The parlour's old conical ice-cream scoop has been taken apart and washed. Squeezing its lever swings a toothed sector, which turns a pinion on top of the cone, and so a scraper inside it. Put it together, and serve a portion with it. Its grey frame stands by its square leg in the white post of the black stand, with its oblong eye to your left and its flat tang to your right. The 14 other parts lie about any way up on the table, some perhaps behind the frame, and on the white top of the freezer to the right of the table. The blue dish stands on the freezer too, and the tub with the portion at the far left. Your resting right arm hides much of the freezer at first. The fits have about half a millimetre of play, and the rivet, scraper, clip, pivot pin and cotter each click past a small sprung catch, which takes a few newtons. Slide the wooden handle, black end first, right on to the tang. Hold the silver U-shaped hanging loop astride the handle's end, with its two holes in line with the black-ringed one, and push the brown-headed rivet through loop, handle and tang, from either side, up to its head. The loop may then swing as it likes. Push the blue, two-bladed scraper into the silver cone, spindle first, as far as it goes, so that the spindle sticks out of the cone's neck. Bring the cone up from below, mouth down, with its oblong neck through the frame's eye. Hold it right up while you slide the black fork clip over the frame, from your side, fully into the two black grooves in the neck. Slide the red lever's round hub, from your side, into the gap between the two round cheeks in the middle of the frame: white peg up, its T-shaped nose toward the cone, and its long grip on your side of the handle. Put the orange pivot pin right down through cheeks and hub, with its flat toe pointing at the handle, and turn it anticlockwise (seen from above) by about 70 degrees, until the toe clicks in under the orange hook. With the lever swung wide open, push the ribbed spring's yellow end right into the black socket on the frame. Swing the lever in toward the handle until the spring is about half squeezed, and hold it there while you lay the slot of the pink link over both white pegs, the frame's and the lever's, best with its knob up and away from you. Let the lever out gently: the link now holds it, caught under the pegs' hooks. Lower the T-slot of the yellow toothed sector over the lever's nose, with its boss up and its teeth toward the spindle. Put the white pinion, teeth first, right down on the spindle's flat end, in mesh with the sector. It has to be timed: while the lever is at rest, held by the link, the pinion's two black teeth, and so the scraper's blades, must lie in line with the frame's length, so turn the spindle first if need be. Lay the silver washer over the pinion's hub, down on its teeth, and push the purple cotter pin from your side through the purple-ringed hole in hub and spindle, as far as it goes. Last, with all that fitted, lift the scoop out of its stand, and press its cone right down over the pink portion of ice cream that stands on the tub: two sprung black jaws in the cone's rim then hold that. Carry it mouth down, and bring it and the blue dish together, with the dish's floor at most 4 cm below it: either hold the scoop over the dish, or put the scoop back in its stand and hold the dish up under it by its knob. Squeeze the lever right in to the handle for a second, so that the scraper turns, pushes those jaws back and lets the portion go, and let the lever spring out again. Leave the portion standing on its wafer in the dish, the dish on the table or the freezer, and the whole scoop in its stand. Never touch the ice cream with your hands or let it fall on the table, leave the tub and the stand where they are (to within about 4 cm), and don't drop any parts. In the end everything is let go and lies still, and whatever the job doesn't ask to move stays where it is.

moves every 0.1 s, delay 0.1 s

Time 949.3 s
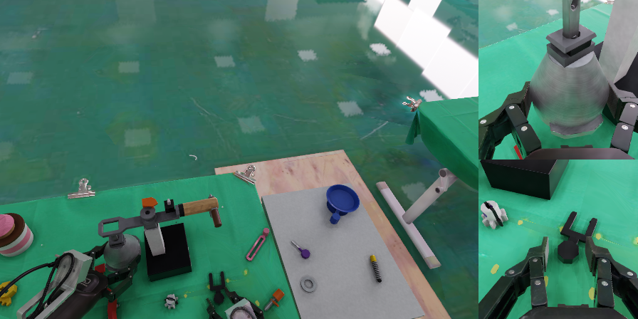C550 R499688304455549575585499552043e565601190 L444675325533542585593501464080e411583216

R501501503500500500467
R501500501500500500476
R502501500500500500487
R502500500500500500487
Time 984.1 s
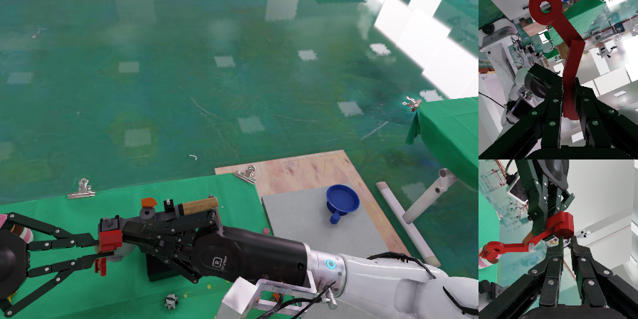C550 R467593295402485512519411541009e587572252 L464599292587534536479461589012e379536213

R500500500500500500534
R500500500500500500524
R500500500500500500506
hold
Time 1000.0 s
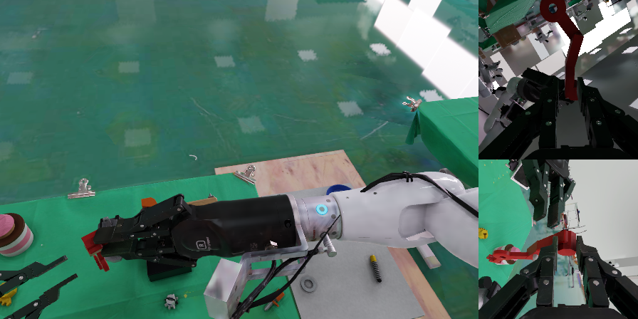C550 R461591290401511490487404524022e588552264 L452599285574507567443454568022e376550187

L493500496
L496500498
L498500499
hold
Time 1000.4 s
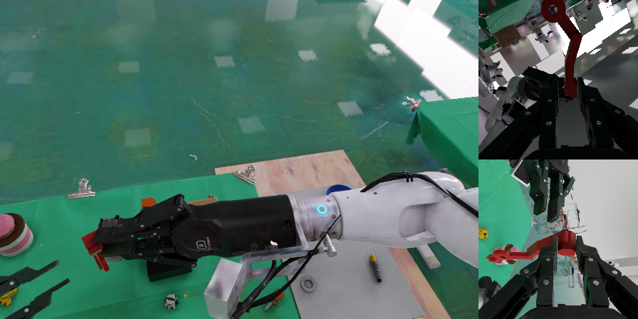C550 R461591290401511490487404524022e588552264 L451599284574507567443455568022e376550186

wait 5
L503500505499500500506
L507500508499501500506
L507499509500501501505
L505500505
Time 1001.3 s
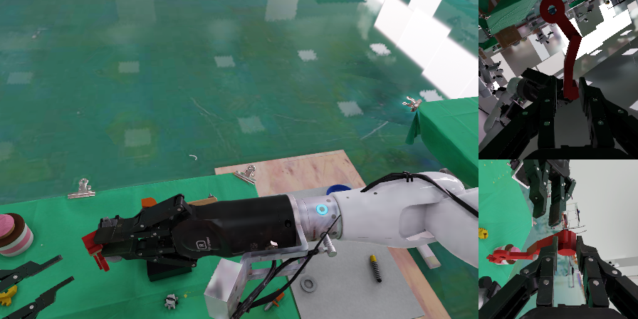C550 R461591290401511490487404524022e588552264 L452599285574508566443455569027e376549187

L504500504
L505500505
L506499507
L506499507
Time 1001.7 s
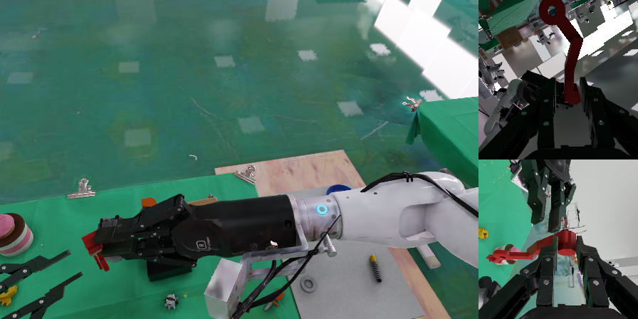C550 R461591290401511490487404524022e588552264 L453599287574508566444455569028e376549188

L505498507500501500500
L503498504
L501499502
hold
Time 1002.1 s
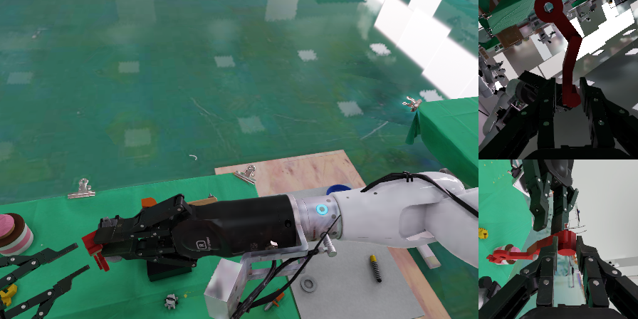C550 R461591290401511490487404524022e588552264 L455598289575508566444455570028e376550189

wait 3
L503501504
L506501506500499501500
L508500506
L505498506
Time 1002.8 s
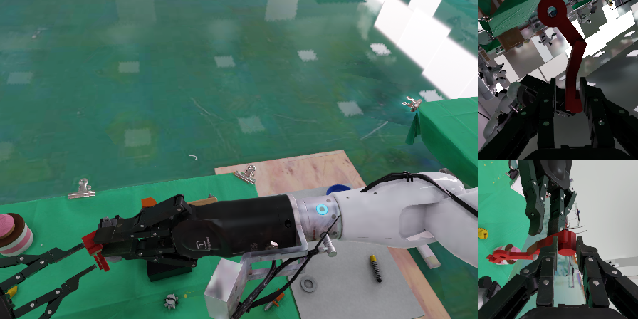C550 R461591290401511490487404524022e588552264 L457600290575509566445455570028e376550190

L503499507
L505498507
L506499507
L503498505500500500472
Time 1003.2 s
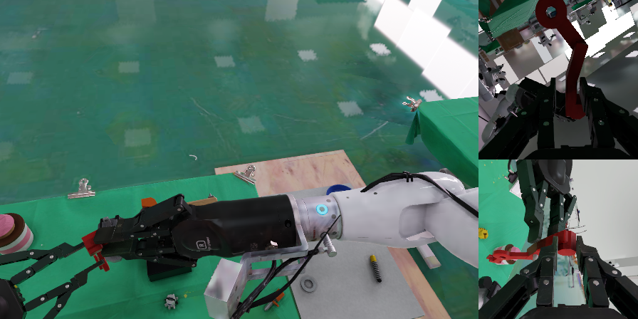C550 R461591290401511490487404524022e588552264 L459600292574510566444454570028e376550190

L501497503500500500472
L500498501500500500483
L500499500500500500489
L500498500500500500489
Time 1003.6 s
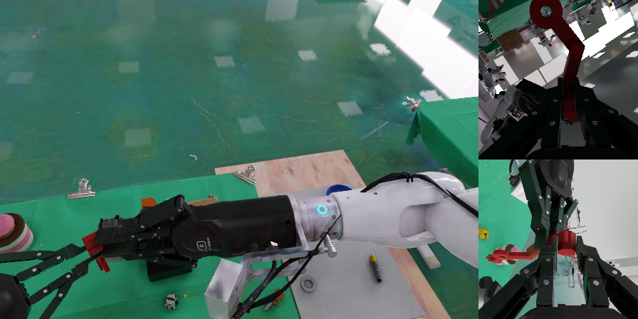C550 R461591290401511490486404524021e588552264 L460600293574510566444454569012e376550191

L500498500500500500489
hold
hold
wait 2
R500500500500500500514
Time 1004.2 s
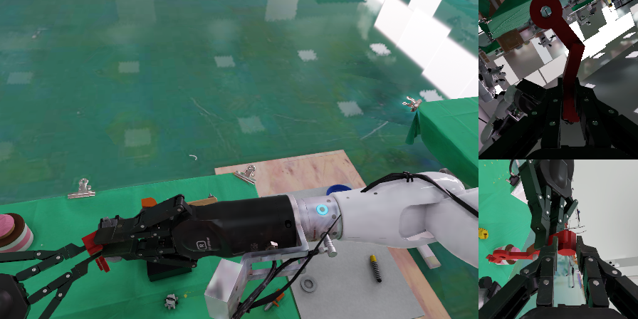C550 R461591290401511490487404524021e588552264 L460600293574510566444454569012e376550191

R500501500500500500514
R500501500500500500511
hold
hold
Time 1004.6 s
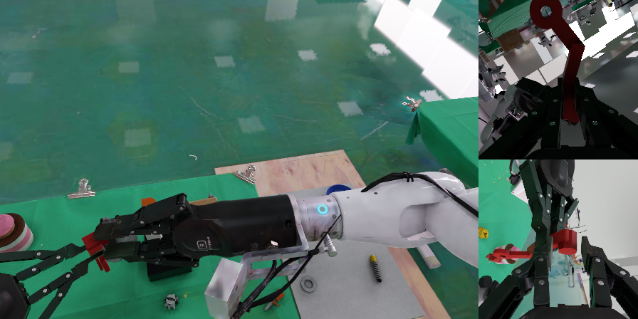C550 R461591290401511490487404524033e588552264 L460599293574510566444454570012e376550191

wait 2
R499501503
R499502506500502501500
R499501506
R500502506500502501500
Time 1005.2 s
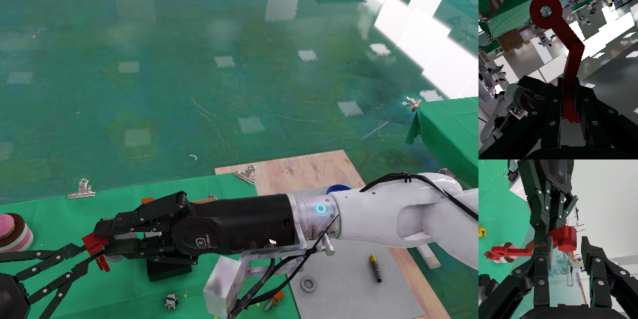C550 R461591291401511491488404524034e587553264 L460599293574510566444454570012e376550191

R501501508500503501500
R500502507
R501502505
hold
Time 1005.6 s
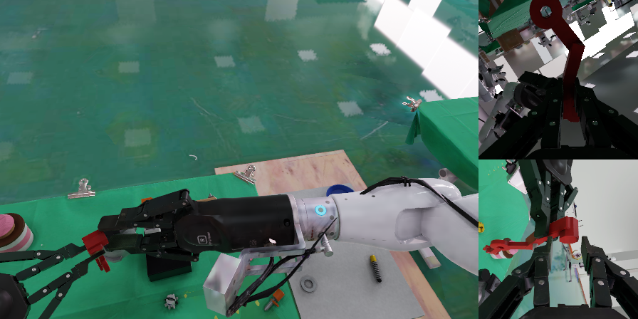C550 R461592294401510494489404524034e587554263 L460599293574510566444454570012e376550191

hold
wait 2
R497499499
R495499499
R495499500
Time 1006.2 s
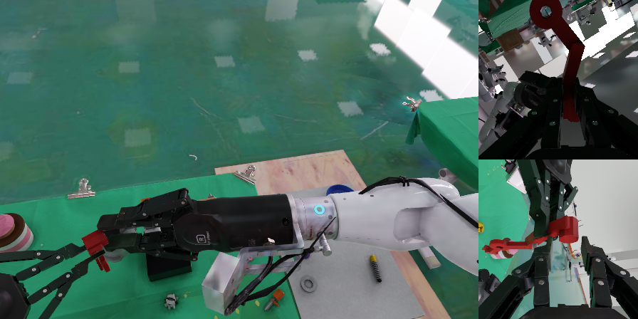C550 R461592294401510494489404524034e587554263 L460599293574510566444454570012e376550191

R495499500
R496499500500500500476
R498498500500500500476
R499498499500500500483
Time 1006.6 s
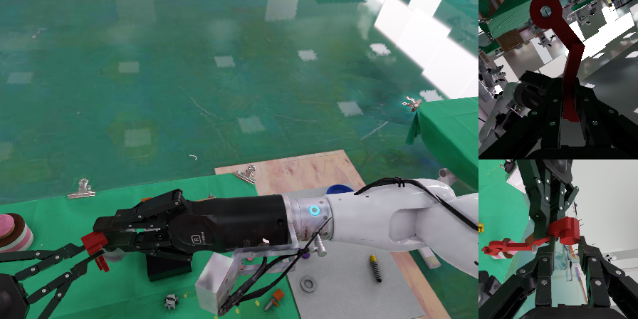C550 R459593294401510494489404525027e586554264 L459599293574510566444454569012e376550191

R499499499501500500489
R499499498501499500489
R500499498500499501489
R500499499
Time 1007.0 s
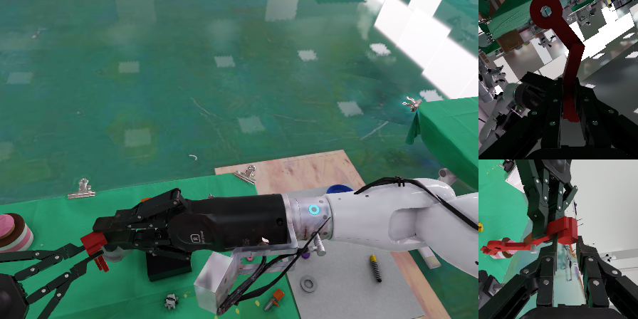C550 R459592294401510494489404524022e586554264 L459600293574510566444454569012e376550191

R499499499
hold
hold
hold
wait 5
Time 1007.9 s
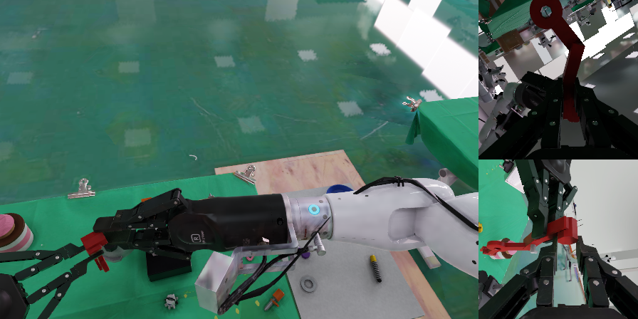C550 R459592295401509494489404525022e586555264 L459600293574510566444454569012e376550191

L501500500500500499514
L501500500500500499511
L501500500500500500509
R502502503 L497502501
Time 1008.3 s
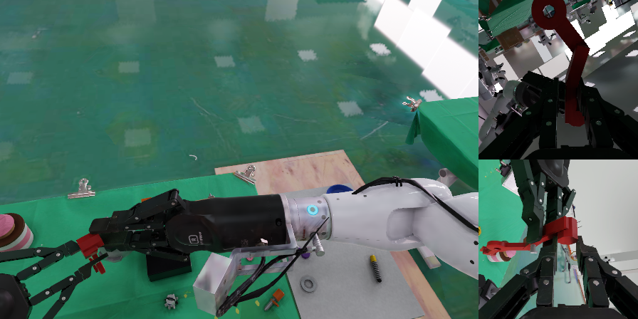C550 R459591293401508493490404525022e586555264 L460599292575509566444455570021e376550191

R502502503 L497501501
R502502502 L498501501
R502502502
R501501501 L491500494
L485499488
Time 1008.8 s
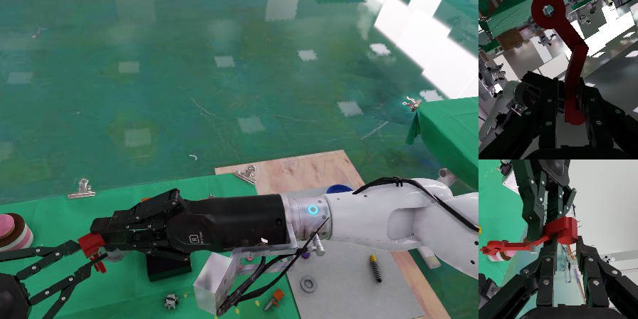C550 R459592294401509493490404525022e586555264 L460599292575510566444455569022e376550190

L488500489
L492500490
L491499490
L490500490
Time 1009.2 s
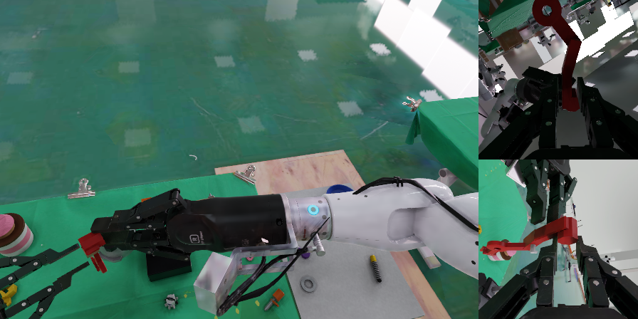C550 R459592294401509494490404525022e586555264 L455598289574510566444454569022e376548188

L493501491
L495501492
L495501493
L495501494
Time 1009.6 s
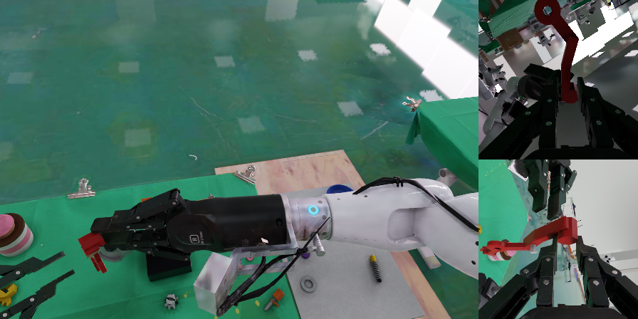C550 R459592294401509494490404525022e586555264 L451598286574509566444454569022e375547186

L495501493
L496501494
L498501496
L500501497
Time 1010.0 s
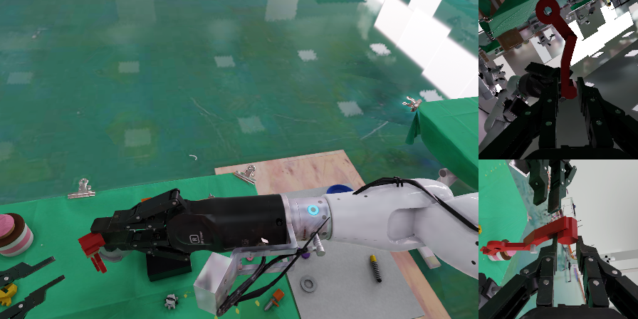C550 R459592294401509494490404525022e586555264 L449598284574510566444454569022e375547185

L501501498
L501501498
L501501498
L501501498
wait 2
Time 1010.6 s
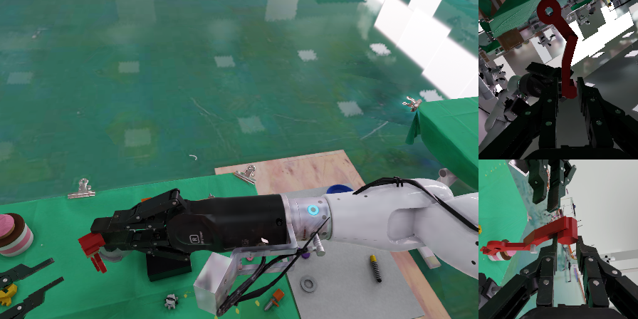C550 R459592294401509494490404525022e586555264 L449598284574510566444454569022e375547185

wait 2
R504509494508497497490
R508517487515494495490
R509521484517493495490
R509521484517492495490
R508521485517492495490
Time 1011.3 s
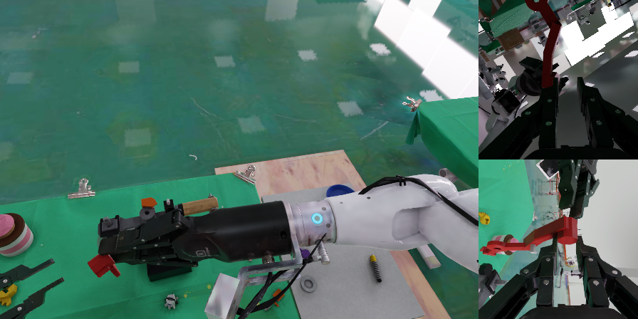C550 R462599289402517488483402503022e587553264 L449598284574510566444454569022e375547185

R508519487517492496490
R507518489517492496490
R506517491517492495490
R505515494517491495490
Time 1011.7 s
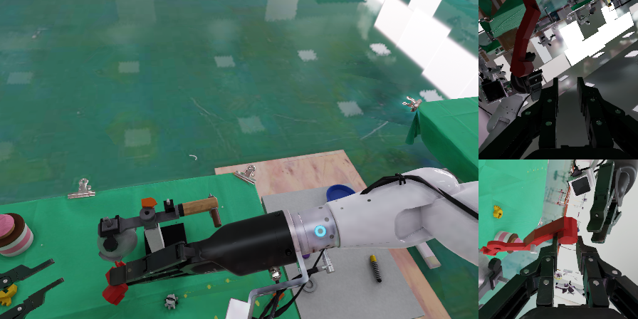C550 R465607284405527482478406476021e587552265 L449598284574510566444454569022e375547185

R505514496517491495490
R504512497517491495490
R503511497517490495490
R503510499517490495490
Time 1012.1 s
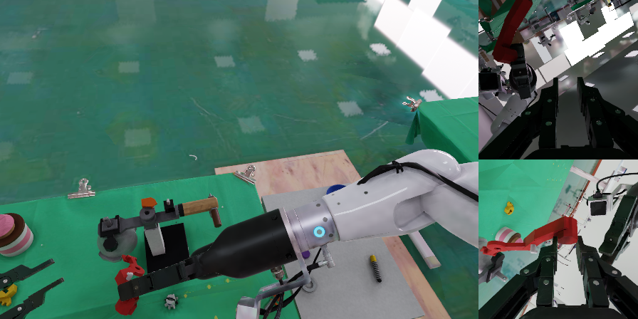C550 R467613282410539479476416451021e586548266 L449598284574510566444454569022e375547185

R502509499517490496490e498493503
R503508500517491496490e499493502
R502508502517491496490
R503507505517491496490
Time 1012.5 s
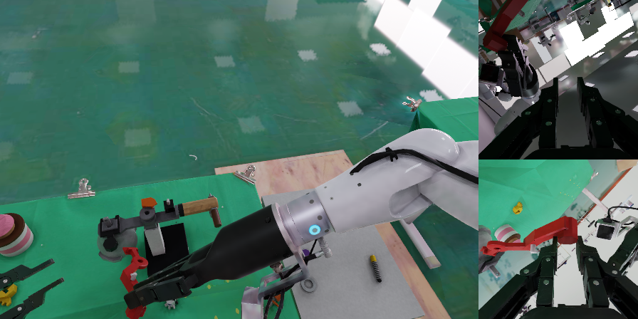C550 R469617281416550477479433429021e585544268 L449598284574510566444454569022e375547185

R504509505517490495490
R503508504517490496490
R503508505517490496490
R504509506517491496490
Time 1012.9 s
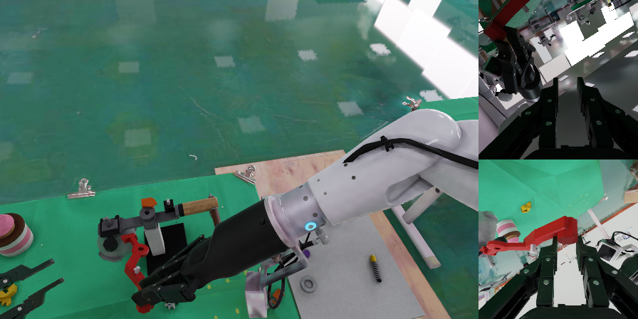C550 R470620283422559479486451414021e585539269 L449598284574510566444454569022e375547185

R504509507517490496490
R504509509517490496490
R504510512518491495490
R503509512517491496490
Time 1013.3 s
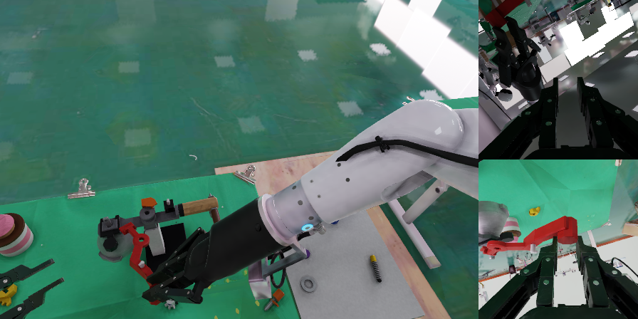C550 R473625287429569485498477403022e585535270 L449598284574510566444454569022e375547185

R503508512516492496490e499498501
R501506509510495497490
R498504506505497500490
R499506506
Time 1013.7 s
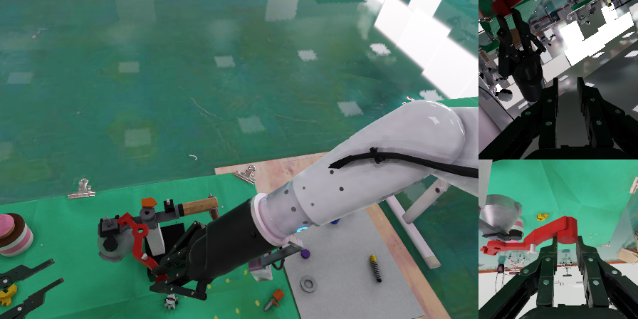C550 R474627291433574492506495400022e584533270 L449598284574510566444454569022e375547185

R499507504501499500490
R498505503
R498506503501499499490
R498506504
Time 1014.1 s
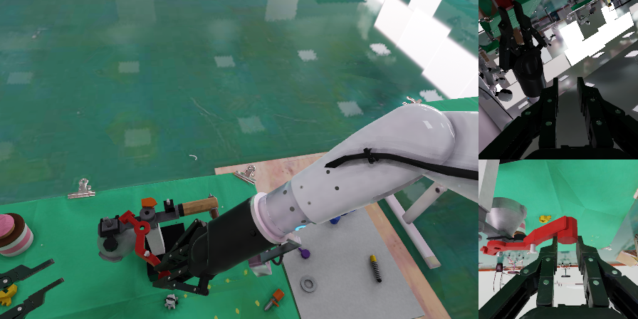C550 R474630293434575493507497400022e583535271 L449598284574510566444454569022e375547185

R498504502
R499502499
R498500498
R498500499
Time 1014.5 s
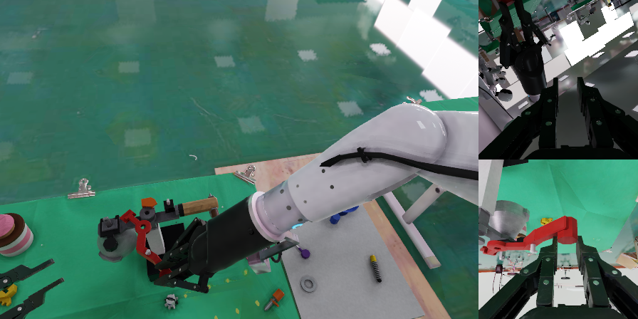C550 R474631294434575493508498400022e582536271 L449598284574510566444454569022e375547185

R498500499
R498500499
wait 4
R501504500501499499490
R502508500502498498490
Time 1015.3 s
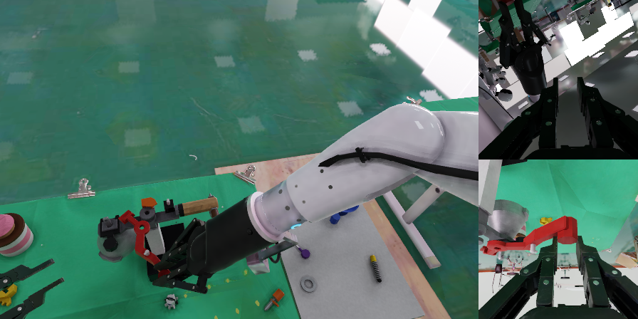C550 R474631294434575493508498400022e582536271 L449598284574510566444454569022e375547185

R502507500
R502507501501499498490
R502507501501499498490
R502507501501499498490
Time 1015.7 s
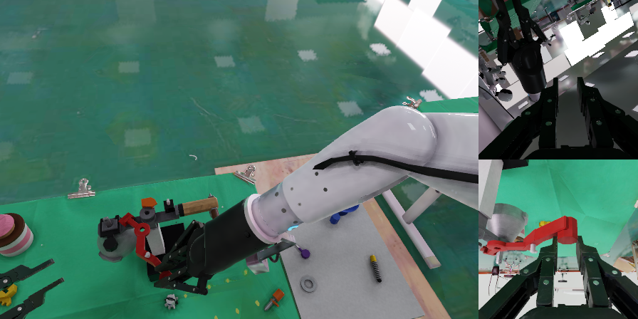C550 R474634294436577493510499401022e581536272 L449598284574510566444454569022e375547185

R501504504
R501502507
R500501505
hold
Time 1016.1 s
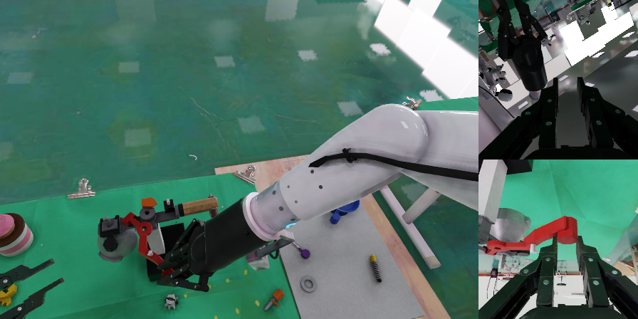C550 R475635296437578493511500401022e579536272 L449598284574510566444454569022e375547185

hold
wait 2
R501500501499499499490
R501501501
R499500503
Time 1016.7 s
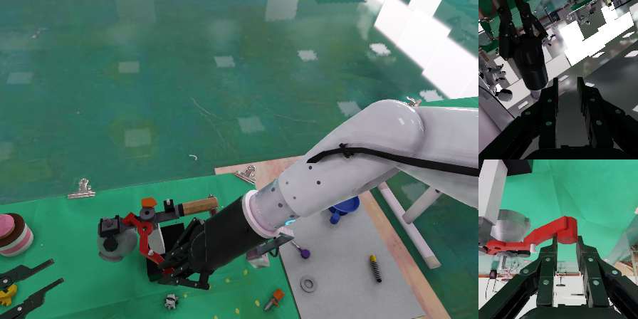C550 R475636296438578492511499401022e578536273 L449598284574510566444454569022e375547185

R499499505
R500500508
R500500509
R500500509
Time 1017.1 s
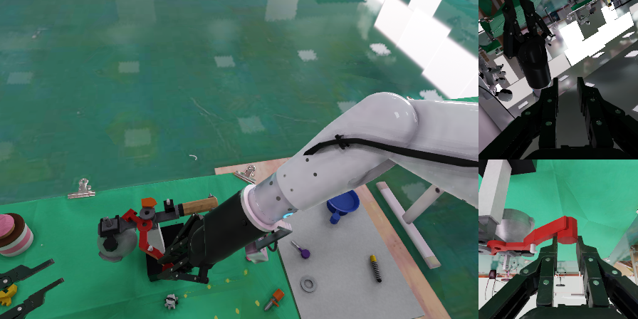C550 R474635299438578492511499401022e576537273 L449598284574510566444454569022e375547185

R499500507e495508500
R499500506e496509500
R500501506
R500501506
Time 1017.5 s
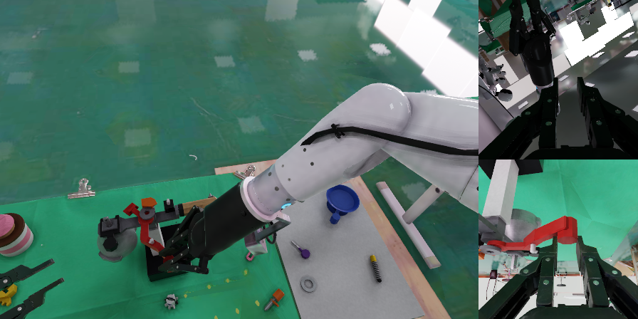C550 R474635302438578492511499401022e574539274 L449598284574510566444454569022e375547185

R500500507
R500500503
hold
hold
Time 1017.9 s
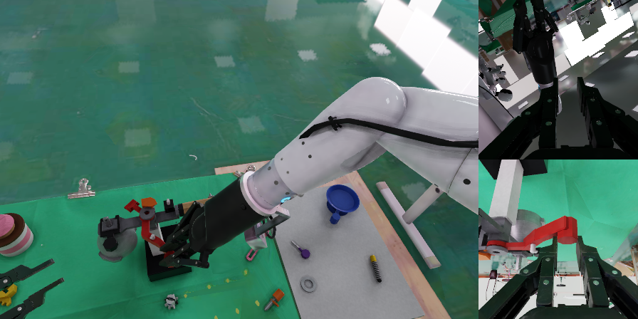C550 R474635304438578492512499401022e572540275 L449598284574510566444454569022e375547185

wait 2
R500501501
R501500501
R500500501500500500514
R500500501500500500514
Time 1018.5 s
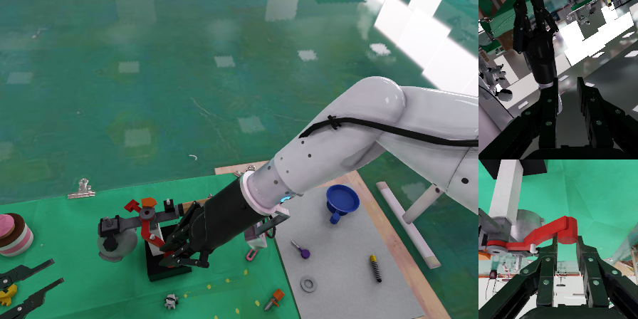C550 R474635304438578492512499401022e571540275 L449598284574510566444454569022e375547185

R500500501500500500511
hold
hold
hold
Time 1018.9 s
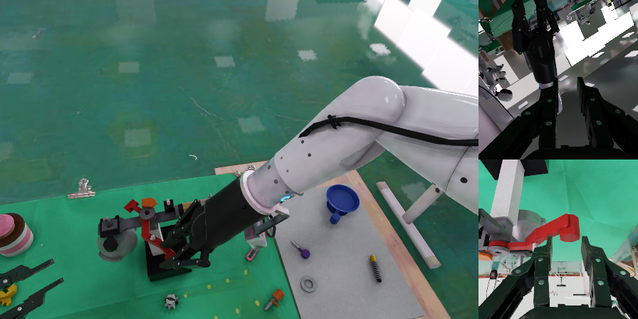C550 R474635304438578492511499401034e572539275 L449598284574510566444454569022e375547185

hold
R511487501
R521474502
R522477508497507502500
R518489509493513503500e523505490
R516500507491516503500e522512489
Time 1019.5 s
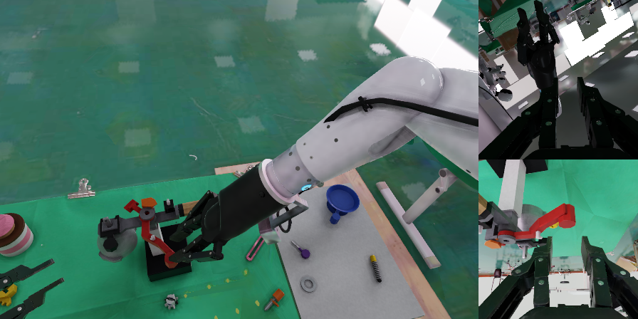C550 R480628305436577492506495400034e577537273 L449598284574510566444454569022e375547185

R513503506490516503500
R513504506490517503500
R513504508490517504500
R515505508490517504500
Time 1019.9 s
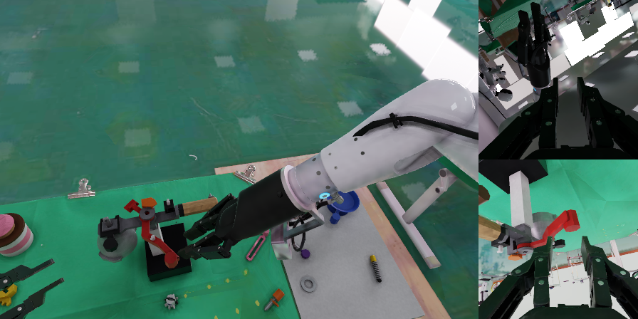C550 R484629307431573497484481403034e585541269 L449598284574510566444454569022e375547185

R515505508489517504500
R514504508490517504507
R514505509490517503507
R515506508490517503505
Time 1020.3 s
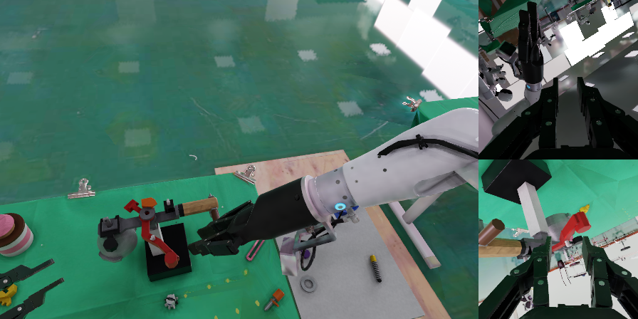C550 R489630310427568503463465414038e591543264 L449598284574510566444454569022e375547185

R515507508490517503500
R516508507489517503500
R516508508489517504500
R516508508490516504500
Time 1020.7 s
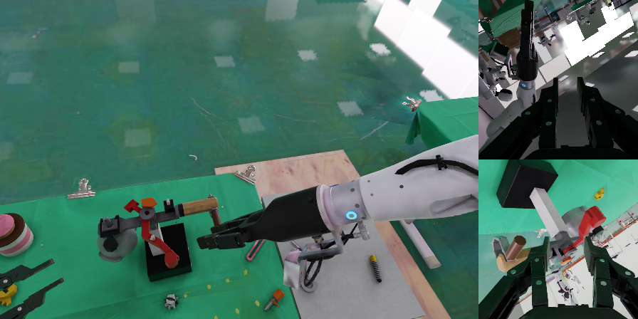C550 R494632313425566511447451431040e597545260 L449598284574510566444454569022e375547185

R515508508490516503500
R514507509490517503500
R514508508490517503500
R515510507489516504500
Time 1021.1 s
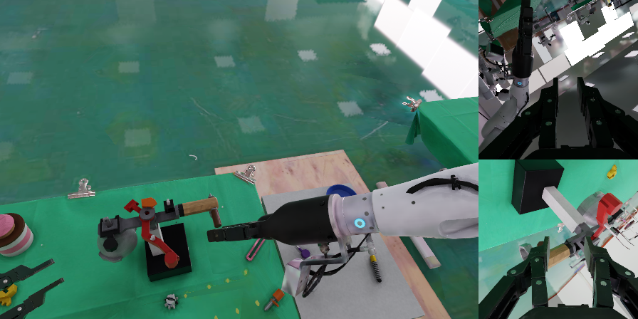C550 R498635316425564519436439453040e601547255 L449598284574510566444454569022e375547185

R514509508489516504500e508506489
R514509509489517503500
R513508509491516503500
R513510509490516503500
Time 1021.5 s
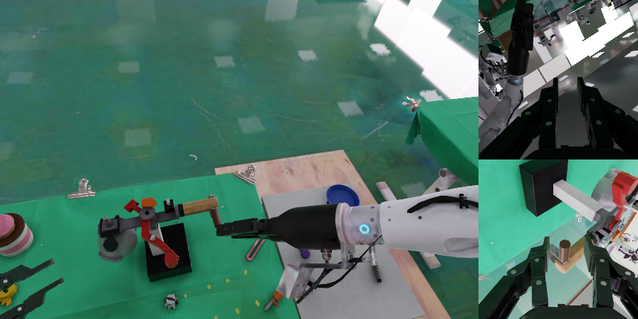C550 R503638320426563526432429480040e604548252 L449598284574510566444454569022e375547185

R513512508489517504500
R510510509490516504500
R511512508490516504500
R510511508490516504500
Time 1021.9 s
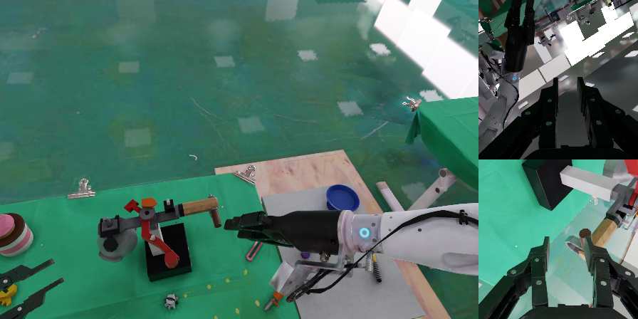C550 R506642323430563534435424507040e605548250 L449598284574510566444454569022e375547185

R510512508489516503500
R509512509490516503500
R506509511491516504500
R505511508490516504500
